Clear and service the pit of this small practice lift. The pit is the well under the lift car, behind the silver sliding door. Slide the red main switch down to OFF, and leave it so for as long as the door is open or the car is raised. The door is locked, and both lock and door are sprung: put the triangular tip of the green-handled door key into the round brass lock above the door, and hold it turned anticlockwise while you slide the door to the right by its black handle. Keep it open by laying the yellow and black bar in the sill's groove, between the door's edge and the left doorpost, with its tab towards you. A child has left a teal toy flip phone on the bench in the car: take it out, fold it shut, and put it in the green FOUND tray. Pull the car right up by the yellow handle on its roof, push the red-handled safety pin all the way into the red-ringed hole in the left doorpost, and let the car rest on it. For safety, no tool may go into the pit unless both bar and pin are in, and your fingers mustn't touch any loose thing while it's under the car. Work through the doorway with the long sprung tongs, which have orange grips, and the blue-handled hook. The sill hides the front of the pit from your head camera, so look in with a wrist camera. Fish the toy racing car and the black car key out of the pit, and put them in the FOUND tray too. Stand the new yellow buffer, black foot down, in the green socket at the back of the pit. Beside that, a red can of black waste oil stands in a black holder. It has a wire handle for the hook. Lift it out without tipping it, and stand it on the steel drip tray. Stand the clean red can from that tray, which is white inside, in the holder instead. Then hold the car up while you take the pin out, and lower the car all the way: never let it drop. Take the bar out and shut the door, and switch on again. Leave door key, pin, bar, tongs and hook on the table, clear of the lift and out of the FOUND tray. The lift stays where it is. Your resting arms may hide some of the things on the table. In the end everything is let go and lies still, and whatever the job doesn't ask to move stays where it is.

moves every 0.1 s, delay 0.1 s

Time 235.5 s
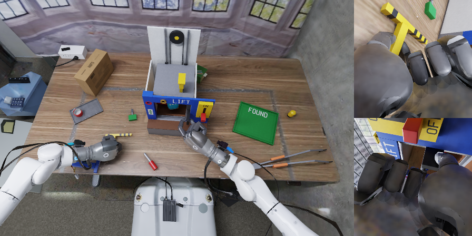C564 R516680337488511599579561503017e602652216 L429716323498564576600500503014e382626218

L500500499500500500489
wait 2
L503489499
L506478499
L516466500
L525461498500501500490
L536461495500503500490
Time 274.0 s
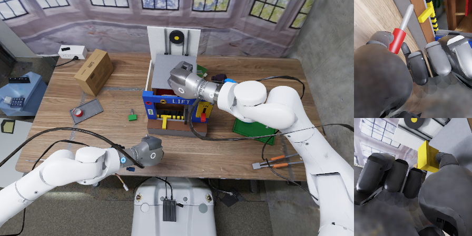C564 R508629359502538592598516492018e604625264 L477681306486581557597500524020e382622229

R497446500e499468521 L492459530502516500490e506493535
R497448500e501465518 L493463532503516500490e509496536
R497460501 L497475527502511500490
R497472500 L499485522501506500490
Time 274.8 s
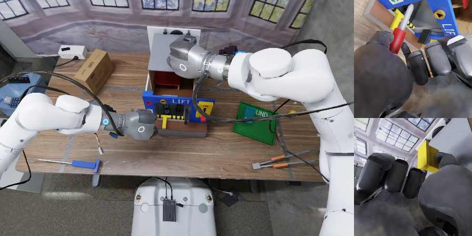C564 R508606359501538593598516492018e604610273 L474662322504579562600499494020e385616248

R497489500 L499501506
R497489500 L501500507
R497490500 L502500507e500493506
R497490500e503490501 L501500507e499490505
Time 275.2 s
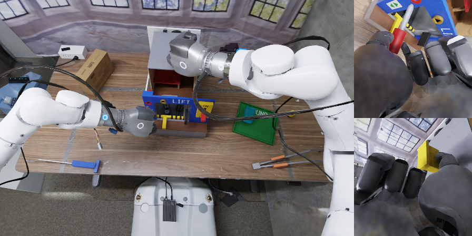C564 R508605359501537593598516492018e604607273 L474661325504579562600500494020e385613250

R497492500e504491500 L499501504
R497492500
R497493500
R497493500
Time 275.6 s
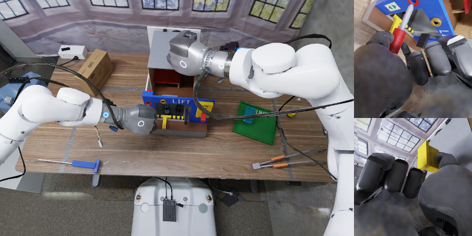C564 R508604359501538593598516492018e605605273 L474661326504579562600500493020e385611252

R497493500
R497493500
R497493500
R497494500
R497494500
R497494500
R497494500
R497494500
R497494500
R497494500 L499500503500502500490
R497494500 L498501506499503500490
R497493500 L499500511
R497494500 L501500514e504493513
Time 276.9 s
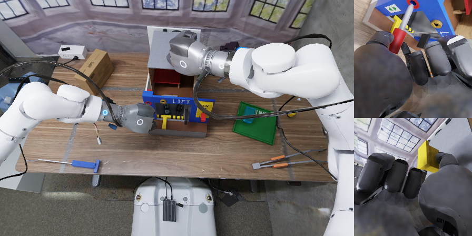C564 R508604359501537593598516492018e605605273 L473662328505579561600500491020e386611254

R497494500 L502500519e506491516
R497494500 L501500523
R497494500e503494499 L501499516
R497494500e503493499 L501499513
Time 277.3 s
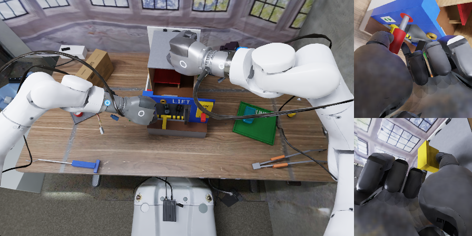C564 R508604359501538593598516492018e606605273 L474662335506579561600500491020e388609259

R497493500 L501500515e505491512
R497493500 L501499513e503489510
R497493500 L500500508
R497493500 L500500507
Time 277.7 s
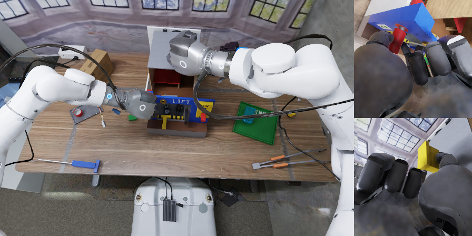C564 R508604359501538593598516492018e606604273 L474662340506579560600500491020e390608263

R497495500 L501499506
R497498500 L500499502
R497500500 Le498491501
R497502500 Le498490501
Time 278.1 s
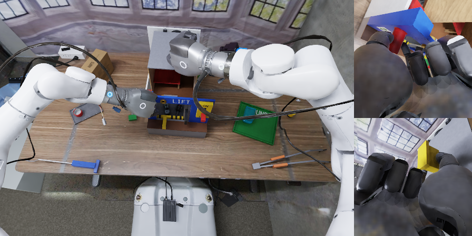C564 R508605359501537593598516492018e607604272 L475662341506580560600500491020e390607264

R497501500
R497500500
R497501500
R497500500
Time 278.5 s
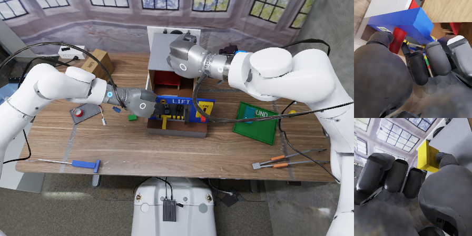C564 R508606359501537593598516493018e607605272 L475662341506580560600500491020e390605264

R497500500
R497500500
R497500500
R497500500
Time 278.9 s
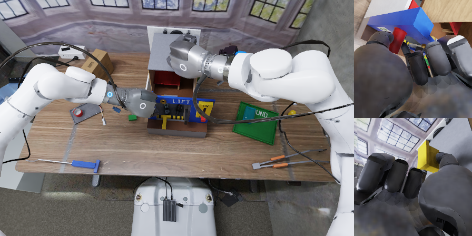C564 R508606359501536593598516493018e607606271 L475662341506580560600500491020e390605264

R497500500
R497500500
R497500500
R497500500
R497500500
R497500500
R497500500
R497500500
R497500500499499501531 L500500501500501500530
R497500500499499501531 L500500501500501500530
R497500500500500501521 L501500500500500500523
L501504496
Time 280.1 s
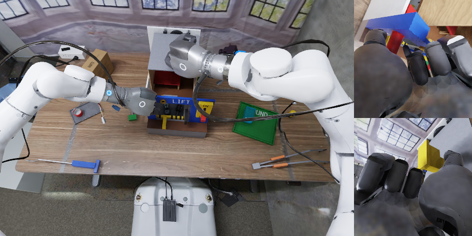C564 R507606359500537593598517493043e607606271 L474661343506579561600499491043e390605264

R499501498 L500504496
L500503497
L500502498
R501498488 L500493492500499501500
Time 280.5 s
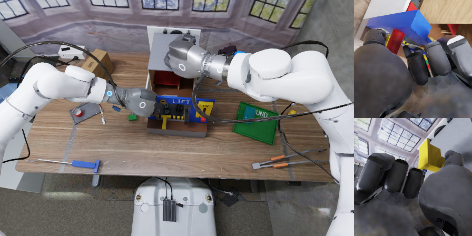C564 R507606359500537593598518493044e607606271 L474661342506579561600500491044e389605263

R501496475 L499484485500498501500
R506500469498502499500 L497480484502495500500
R511506468497503499500 L496483486503491501500
R511507474498503500500 L496488488502492501500
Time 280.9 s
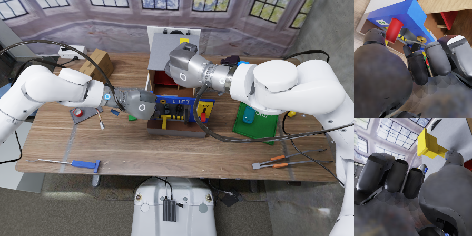C564 R508606349502539592598517491044e610606268 L475656336502579561600500497044e386603260

R514513478498504500500 L497492490502491501500
R518519478496505500500 L497495491503489501500
R519523476495505500500 L498496489503489501500
R513515485497504500500 L499498492502493500500
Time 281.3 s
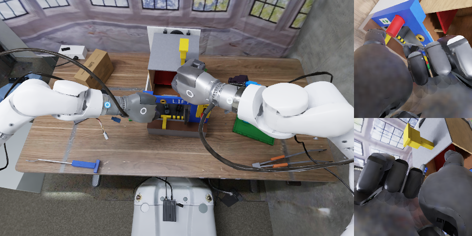C564 R514612339507544590597517484044e616606261 L474653332492577563599500511044e382600253

R513516485497504499500 L499498492502492500500
R517519480496505500500 L498497491502489501500
R520523477496505500500 L499496488502489501500
R514517485497504499500 L499497492502493501500
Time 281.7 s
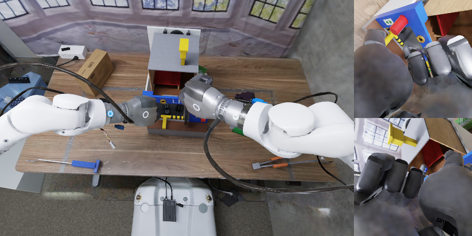C564 R520618332512548587596516478044e621606252 L473651329483575564597500525044e380599248

R514517483496504499500 L498498492502492501500
R517519480496504500500e509506473 L497498491502489500500e498506490
R520523477495505500500e508512468 L498499488502489501500e499508490
R513518483496504500500 L499500491501493500500
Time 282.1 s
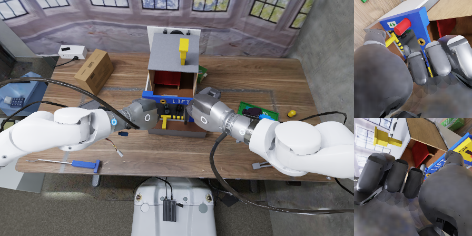C564 R526625324517552583595515471044e625606242 L472651326473573563592500539044e379599244

R514518483497504500500 L497506491501493501500
R518520480496505500500e500524475 L490513491501489502500
R520525476494506500500e496534474 L490518487500489502500
R511517483496503501500 L493514489499493502500
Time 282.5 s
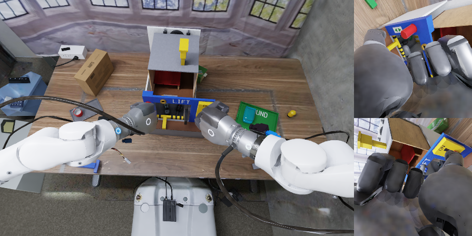C564 R533633317523556579593513464044e626612232 L470653323464571560586501551044e378601241

R514517486497504500500 L490519490499493502500e501515492
R520521486497507500500 L484525491500490503500e501519489
R523525484496508501500 L483532486499488503500
R515517488497505501500 L490521489499492501500
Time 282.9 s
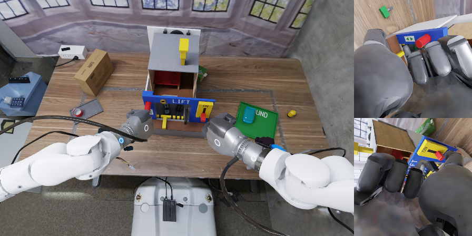C564 R539640312528560575589512457044e625622223 L464661320453569555578504562044e378606238

R517518492497506500500 L489521487498493500500
R524521494498508500500 L480523489500490501500
R527526492498510500500 L476530485499488502500e500511483
R517518493498507501500 L485522487498492501500e501513487
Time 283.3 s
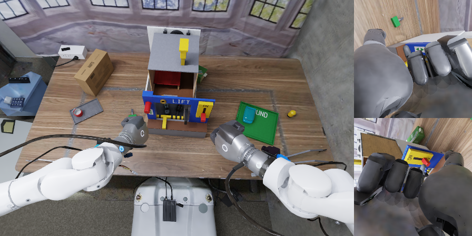C564 R548647309536562570585511448044e621630213 L457669317445568549569504572044e378608233

R516518493497506501500 L485519487498492499500
R523521495498508500500 L477518489500489499500
R527526494498510500500 L472524485499488499500
R517519494498507501500 L481518487499492499500
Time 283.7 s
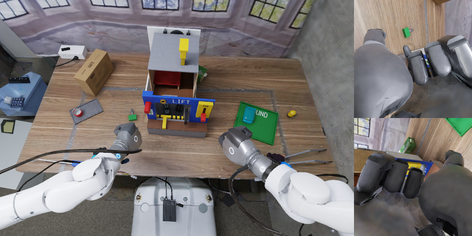C564 R557655308543563565578510438044e617637202 L449677313440569541559503581044e377610228

R516518493498507500500 L481518487499492499500
R523521495498509499500 L476520487500490499500e499500485
R526525493498510499500 L472524484499488499500e499501484
R518518494498507500500e486509481 L480517488499491499500
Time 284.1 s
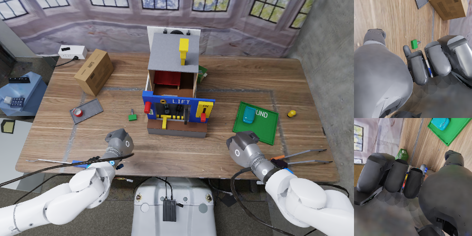C564 R566662306551563558570508429044e611641193 L441684308436570533547502588044e376608224

R517519493498508500500 L480516489499492499500
R524522496499510498500 L475518488500489499500
R524526493499511498500 L471523485499488499500e501505487
R515519494499507500500 L481518487499492499500
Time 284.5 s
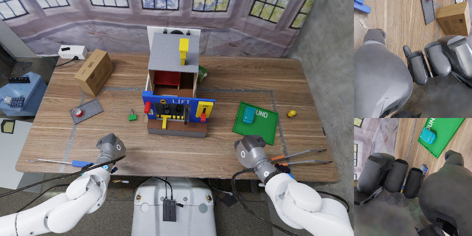C564 R576670305560562550560506420044e605644186 L432690304434571524534501594044e376608220

R514520493498507500500 L481515490500492499500
R523522495499510498500 L477517490500489498500
R525527493499512498500 L472522486500488499500
R514520494498508500500 L481516489500492499500e502510485
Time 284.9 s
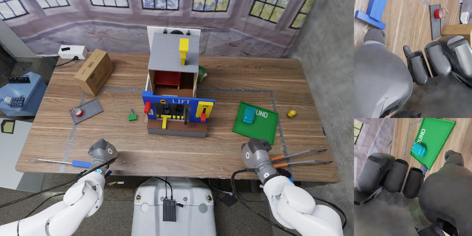C564 R585678303568560542549504413044e600645180 L423697300433573515521500598044e377610216

R514520494498507500500 L486514490499494499500e503511483
R523521496500510498500e495499491 L485510494500493499500
R526527493499511498500 L483511493500493499500
R515521494498507499500 L488508495500495500500
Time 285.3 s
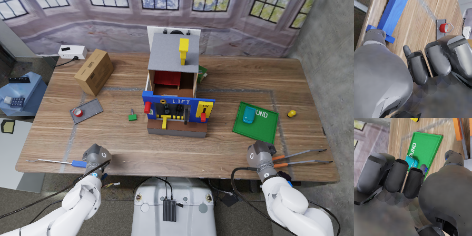C564 R593685302575559532538503407044e597646176 L417703296433574508511500599044e378614210

R515519495498508499500 L495504498e504512483
R520519496500509499500 Le505513481
R519519497500508499500 L497499500
R515517496499507499500 L497499500
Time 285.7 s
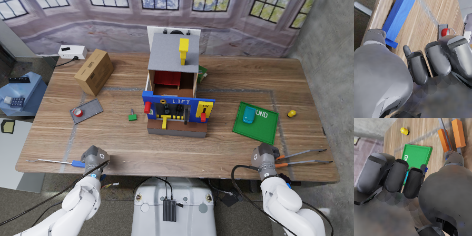C564 R601693300579557523527501404044e594647175 L415704295433574506509500600044e379618206

R509512497499505499500 Le504508487
R508508499500504499500 Le505510484
R508508499500504500500
R508507499500503500500
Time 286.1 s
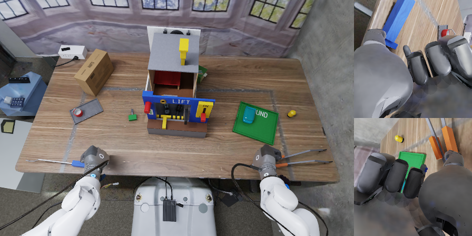C564 R605697299581556517520500402044e592648175 L415704295433574505508500600044e380620202

R507506499500503499500
R506505499 Le506510485
R505506499500502500500 Le507511484
R506505500500503500500
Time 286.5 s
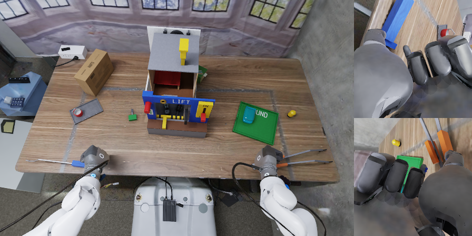C564 R608699298582555514516500401044e592649175 L415704295433574506508500600044e381621200

R505505499
R502502500
hold
hold
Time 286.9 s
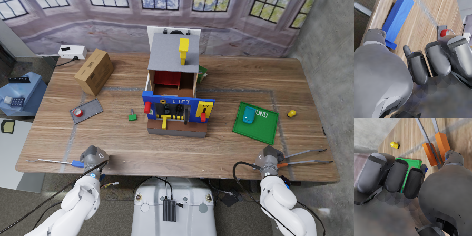C564 R609701298582556512514500401044e591649175 L414704295433574506508500600044e381622199

hold
hold
hold
hold
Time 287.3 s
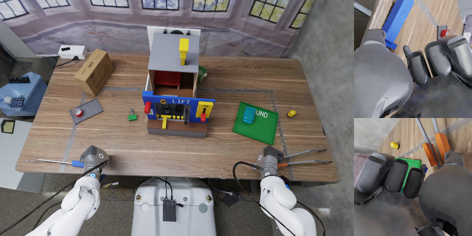C564 R609701298582556512514500401044e591649175 L414704295433574505508500600045e381622199

R507505502500501499518
R513510503500501499518
R509507502500500500509
R509505502
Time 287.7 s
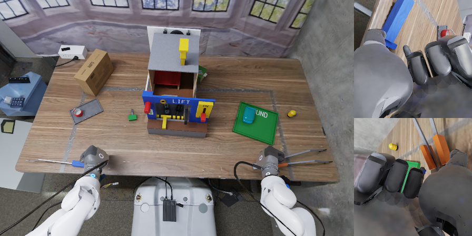C564 R612703299583555511513500401061e591649176 L414704295433574505508500600045e381623199

R510506503
R511507502
R509505502
R508503502
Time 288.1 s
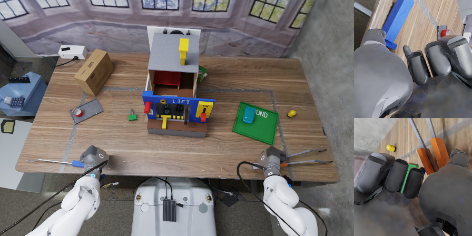C564 R615706299582555511514500401061e592649176 L414704295433574505508500600045e381623199

R507503502
R508502502
R508503502
R506501502
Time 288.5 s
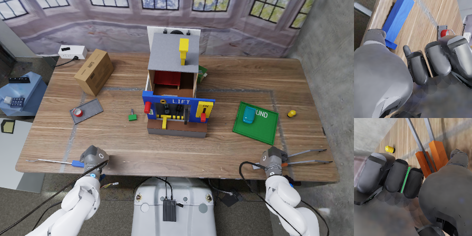C564 R618708300582555511514500401061e593649176 L414704295433574505508500600045e381623199

R503500501
R501499502
R501499501
R501499501
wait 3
R500499500500500500477
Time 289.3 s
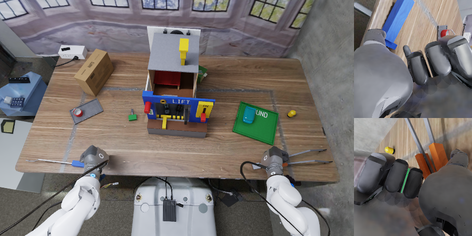C564 R619708300583555511514500401061e593649176 L414704295433574505508500600045e381623199

R500499500500500500477
R500500500500500500492
hold
hold
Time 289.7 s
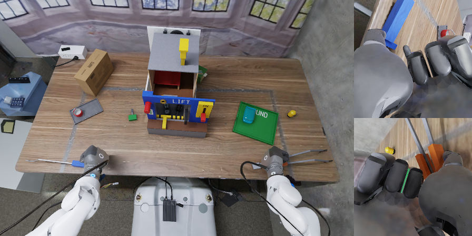C564 R619708300583555511514500401040e593649177 L414704295433574505508500600045e381623199

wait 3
R500490500
R500480501
R500468505500496501500
R500463508499492502500
R504461514499488502500
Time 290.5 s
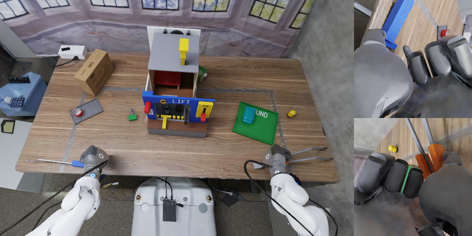C564 R617701300580558513518498402040e596647177 L414704295433574506508500600045e381623199

R505463518499485503500
R509465519499483504500
R511468518498483504500e536472517
R512474514498484504500
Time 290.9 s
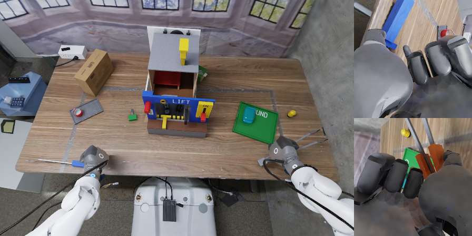C564 R616688307570565530541498409040e607640182 L414704295433574506508500600045e381623199

R510478512498483504500
R508484508496483505500
R508486507496483505500
R510487509497484505500
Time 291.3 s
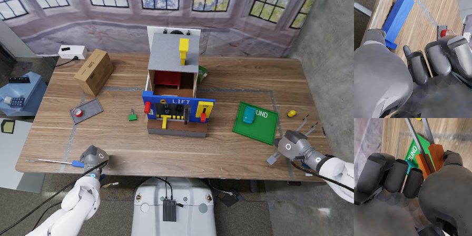C564 R617680311554571544564499423040e619628189 L414704295433574506508500600045e381623199

R510488510496484505500e522462522
R510491510497487504500e519464522
R511494510497490503500
R507499504498495501500
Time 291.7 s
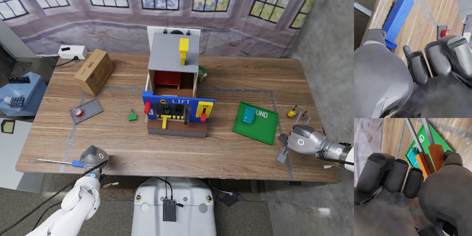C564 R619675316538577552579502439040e626616196 L414704295433574506508500600045e381623199

R504501502
hold
hold
hold
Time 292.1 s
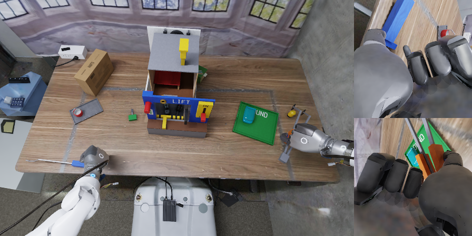C564 R620675316536577552581501441040e627613199 L414704295433574506508500600045e381623199

hold
R501507501499500501500
R501514503
R502517503499499500500
R501514502
R501511502
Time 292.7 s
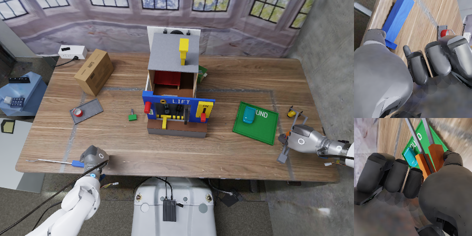C564 R621681317535578551581501442040e628613200 L414704295433574506508500600045e381623199

R500509502
R500506502
R500506501
R501506501499500500500
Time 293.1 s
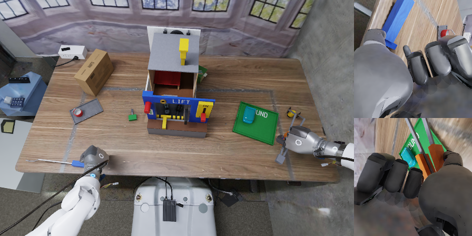C564 R621684317535578551581501442040e627614201 L414704295433574506508500600045e381623199

R501507501
R500506502
R500503501
Re499505500
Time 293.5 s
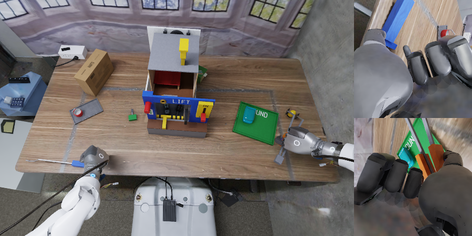C564 R621687317535579550581500442040e627614202 L414704295433574506508500600045e381623199

Re499505500
R498499501
R498498501
hold
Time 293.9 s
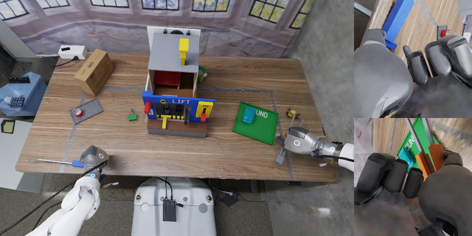C564 R621687318536579550581500442040e627615202 L414704295433574506508500600045e381623199

hold
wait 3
R500500500500500500482
R500500500500500500482
R500500500500500500490
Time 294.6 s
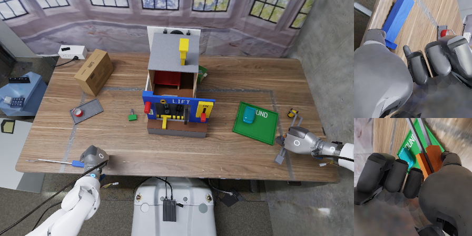C564 R621687318535579550581500442033e627615202 L414704295433574506508500600045e381623199

R500500500500500500490
R500500500500500500490
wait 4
R499491500
R498482500
R488475499
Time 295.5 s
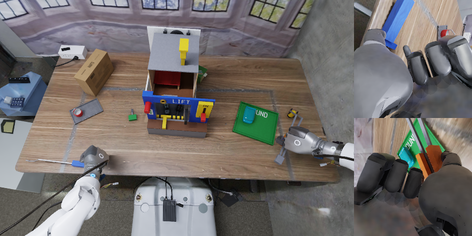C564 R620685317535579550581501442033e627615202 L414704295433574506508500600045e381623199

R479474497499500500490
R470480496498500500490
R468485497498500500490
R466488496498499500490
